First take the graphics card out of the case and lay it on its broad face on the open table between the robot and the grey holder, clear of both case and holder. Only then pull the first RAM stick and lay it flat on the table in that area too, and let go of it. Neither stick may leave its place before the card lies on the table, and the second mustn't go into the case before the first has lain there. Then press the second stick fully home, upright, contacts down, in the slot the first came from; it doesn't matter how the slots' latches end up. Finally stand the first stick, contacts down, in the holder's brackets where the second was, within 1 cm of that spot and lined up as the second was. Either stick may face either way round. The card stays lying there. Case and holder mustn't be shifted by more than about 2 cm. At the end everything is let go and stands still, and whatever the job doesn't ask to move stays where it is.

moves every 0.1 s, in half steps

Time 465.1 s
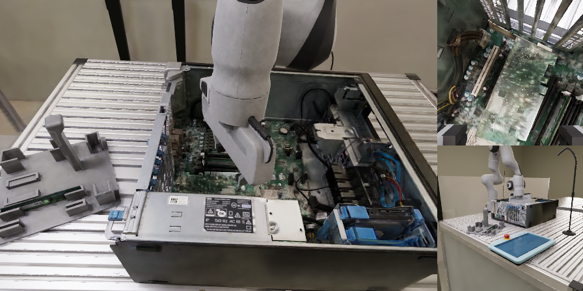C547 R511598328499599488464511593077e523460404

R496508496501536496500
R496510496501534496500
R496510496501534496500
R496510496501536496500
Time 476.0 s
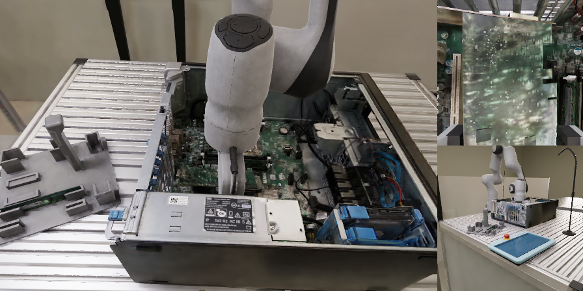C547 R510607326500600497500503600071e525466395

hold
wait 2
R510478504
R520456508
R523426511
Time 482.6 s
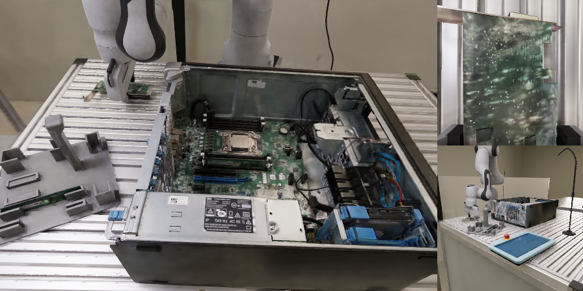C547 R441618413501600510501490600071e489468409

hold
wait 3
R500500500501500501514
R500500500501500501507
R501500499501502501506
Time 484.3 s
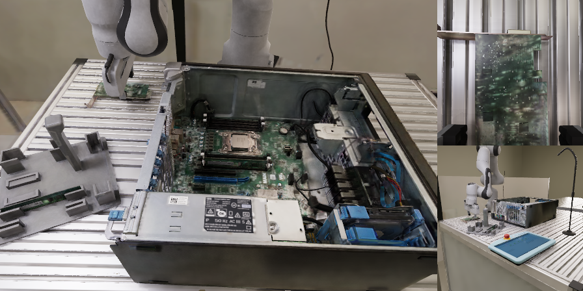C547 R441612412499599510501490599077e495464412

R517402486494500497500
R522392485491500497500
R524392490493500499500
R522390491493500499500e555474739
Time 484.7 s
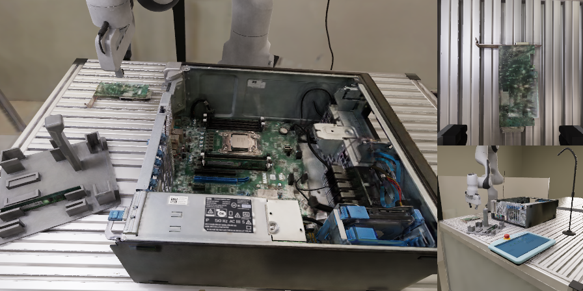C547 R444593408500600505501495600077e510454435

R521378490494500500500e571498738
R528376483493500502500e582514706
R534394480494500503500e578526644
R545442462
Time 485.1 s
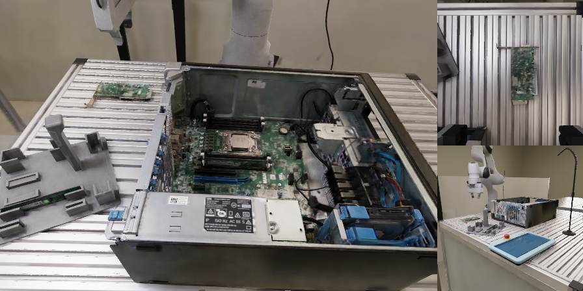C547 R450572403500600499501501600077e523456470

R546468455
R535476467
R536482468
R545492462
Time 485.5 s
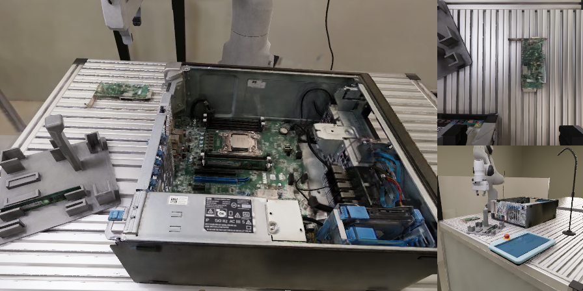C547 R458568395500600500500500600077e525457473

R551496452
R549496452500502500500
R546496455
R551498452
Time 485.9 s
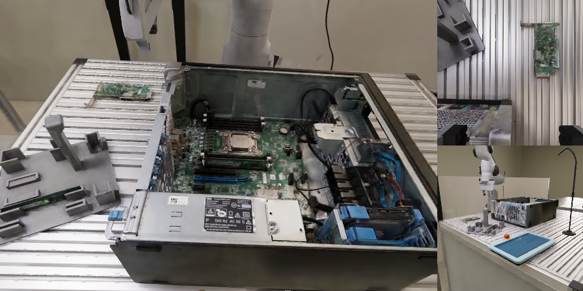C547 R469567385500600500501500600077e524456471

R532498470
R528500471
R536500463
R554500447
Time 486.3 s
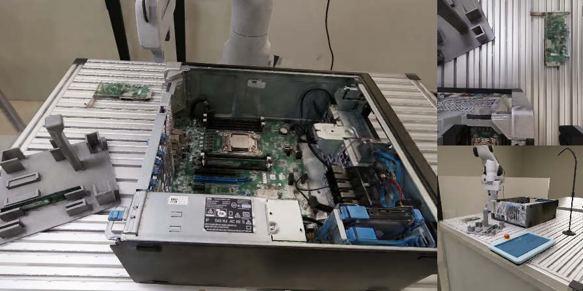C547 R478568377500600500501500600077e522455469

R532500467
R525498471
R533498463
R554500447
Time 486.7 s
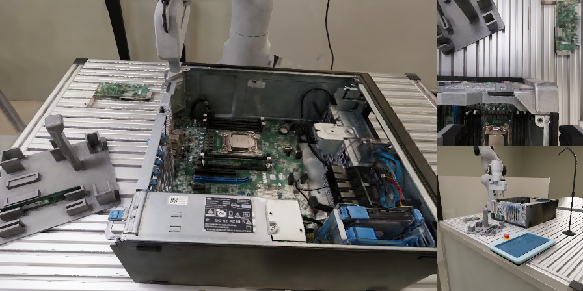C547 R486568369500600500501500600077e521454464

R530502466
R525498471
R535498464
R554500447500502500500
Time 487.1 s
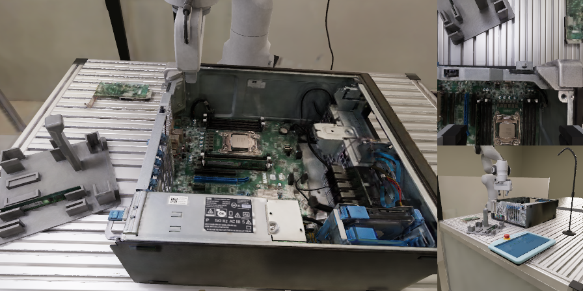C547 R494568362500600500501500600077e520453458

R532500464
R525500468
R535500464
R553502448
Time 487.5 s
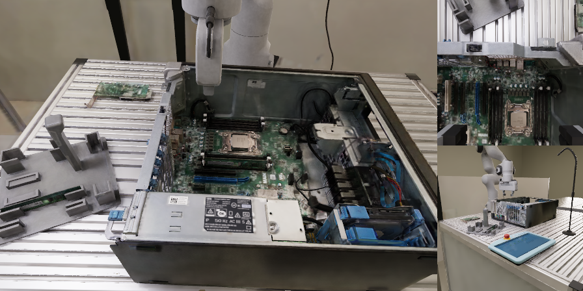C547 R502568354500600500502500600077e520452450

R549516450
R540526455
R529526467
R525538474
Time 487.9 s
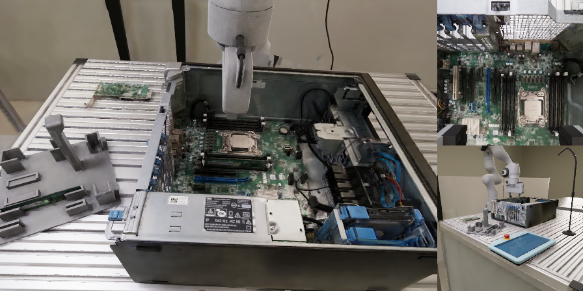C547 R510574346500600500502500600077e522451437

R518550478
R518554481
R514556483
R508556489
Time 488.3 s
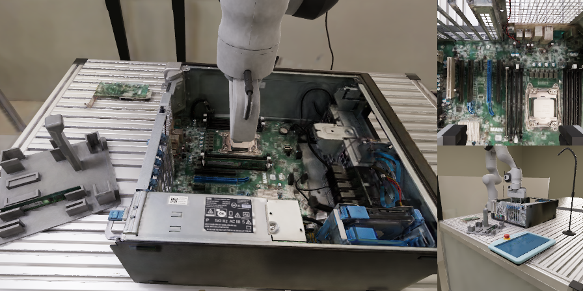C547 R513585343500600500502500600077e525453424

R506564491
R508544491
R507530490
R504524493
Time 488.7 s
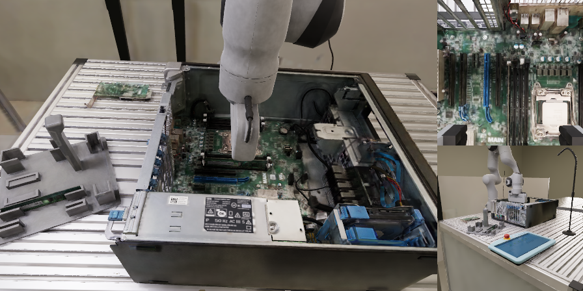C547 R515595341500600500502500600077e528456413

R503532494
R503528494
R503518494
R501514496
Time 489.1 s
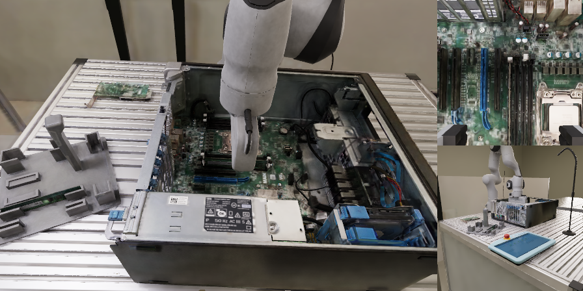C547 R516600341500600500502500600077e529458407

R501514496
R501514496
R501514496
R501514496
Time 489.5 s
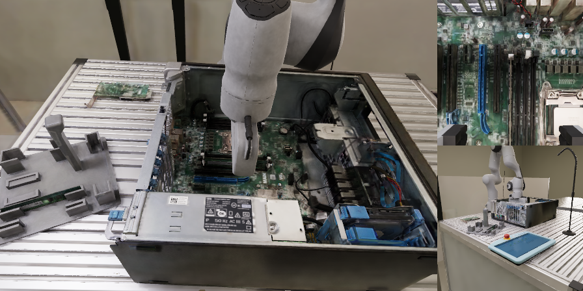C547 R516603341500600500502500600077e530460404

R500508497
hold
hold
hold
hold
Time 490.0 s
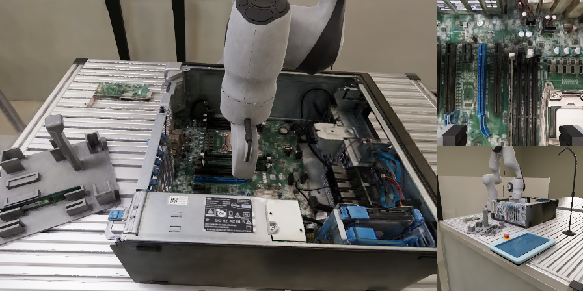C547 R516604340500600500502500600077e530460403

hold
hold
hold
hold
R500512500500500500460
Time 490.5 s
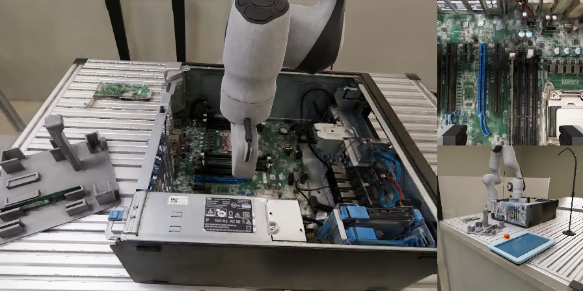C547 R516604340500600500502500600069e530460403

R500522500500500500460
R499526499499500501466
R499516496499500501488
R500510497500500500508
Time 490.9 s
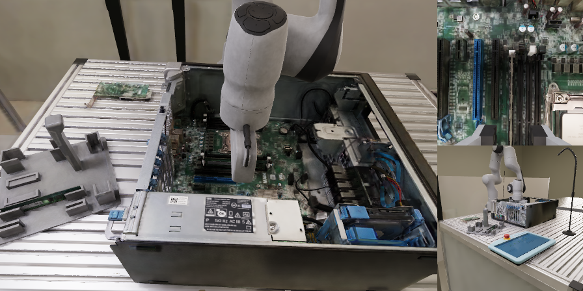C547 R516607340500600500502500600027e530462399

R500512497
R499518499
R500518497
R499518499
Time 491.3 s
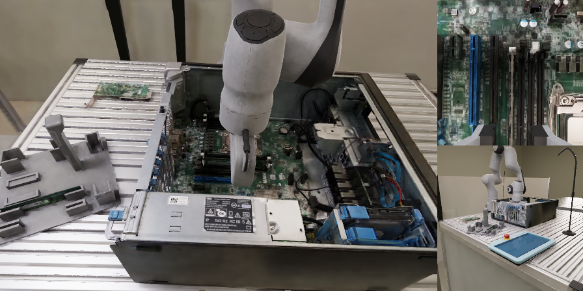C547 R516610340500600500502500600028e530464397

R499512499
R499506499
hold
hold
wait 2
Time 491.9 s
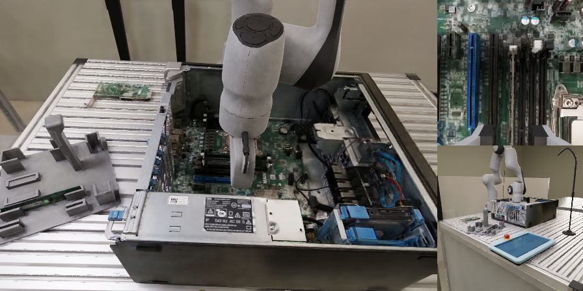C547 R516611340500600500502500600028e530464396

R500500500500500500472
R500500500500500500472
R500500500500500500489
hold
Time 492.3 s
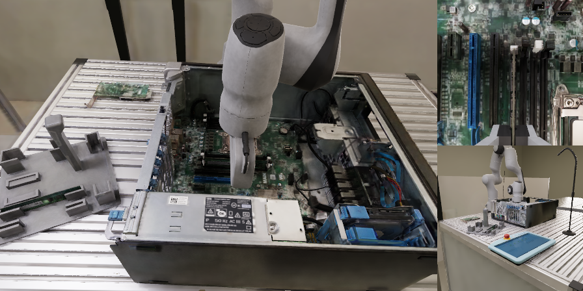C547 R516611340500600500502500600003e530464396

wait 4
R501498501
R501494501
R501490501
R500486500
R500482500
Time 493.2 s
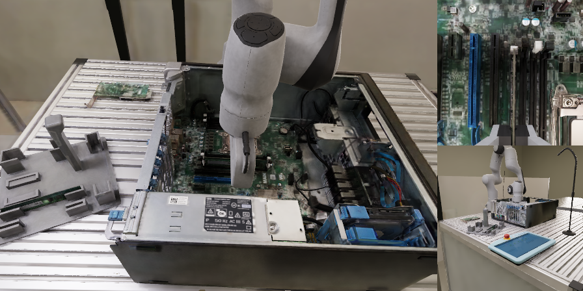C547 R516610340500600500502500600003e530464397

R500478500
R501470501
R499462499
R500430503
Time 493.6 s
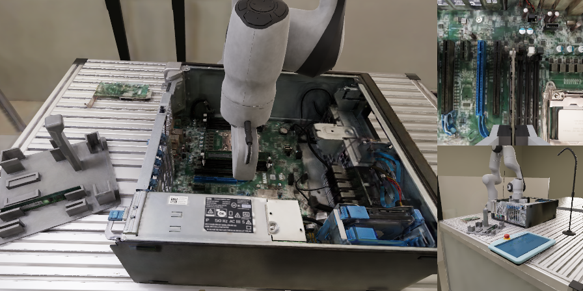C547 R516603340500600500502500600003e529460405

R499408507
R499390513
R499386516
R495390517
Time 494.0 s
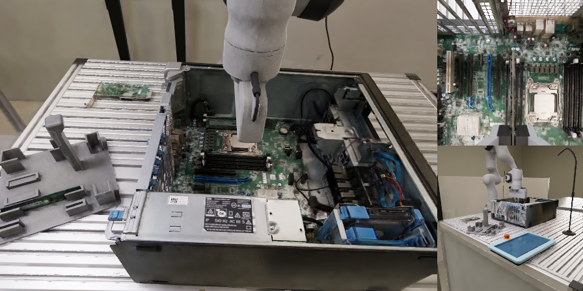C547 R516581343500600500502500600003e524452428

R492394517
R469418520499498501497
R450438524499494501497
R435470524497492500497
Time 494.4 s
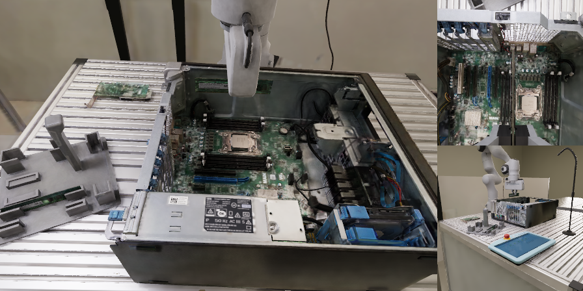C547 R509566348500600500498500600003e520451447

R431486522497492500497
R431496522497490500497
R431496520496490501497
R431496520496490501497
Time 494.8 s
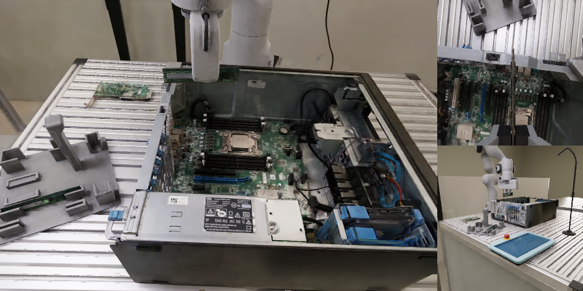C547 R495565353501600498491502600003e518452452

R430500521497490500497
R455500512
R454496511497494500497
R445496514496492501497
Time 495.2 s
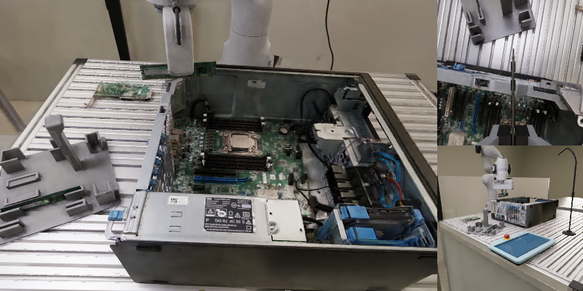C547 R485565356501600497485503599003e517452453

R423498523496492501497
R447498515497494500497
R455498509499494501497
R444498512499492501497
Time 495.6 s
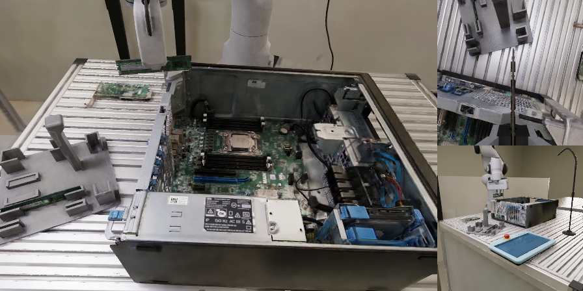C547 R474565360502600496479504598003e515453454

R423498520497492500497
R448498514497494500497
R455500509497494500497
R444500512499492501497
